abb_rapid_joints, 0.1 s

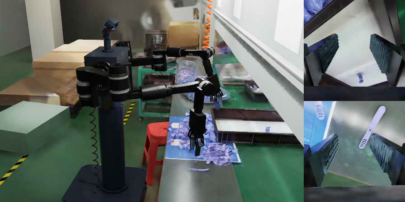R joints 2 52 -60 92 94 -4, 565 -368 89, -3 0 -100, 44 -90 -2, 48. L joints -6 83 -35 91 -75 2, 719 178 123, 33 -11 -94, 49 87 7, 48. Torso joints 81. Base. Camera 534 -1770 856, -12 93 -34, 99 13 0
T_ROB_R: MoveAbsJ [2.4,51.9,-60.4,91.8,93.7,-3.7], vmax, fine, tool0;
T_ROB_R: g_MoveTo 48.1;
T_ROB_L: MoveAbsJ [-5.6,82.9,-35.0,90.8,-75.1,2.1], vmax, fine, tool0;
T_ROB_L: g_MoveTo 47.9;
Set_torso [81.0];
Set_base [0.0,0.0,0.0];

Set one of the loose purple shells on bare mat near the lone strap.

T_ROB_R: MoveAbsJ [2.5,51.9,-60.6,91.8,93.7,-4.2], vmax, fine, tool0;
T_ROB_R: g_MoveTo 49.4;
T_ROB_L: MoveAbsJ [-6.2,82.4,-35.9,90.8,-75.5,1.7], vmax, fine, tool0;
T_ROB_L: g_MoveTo 49.7;
Set_base [-0.1,-0.1,0.0];
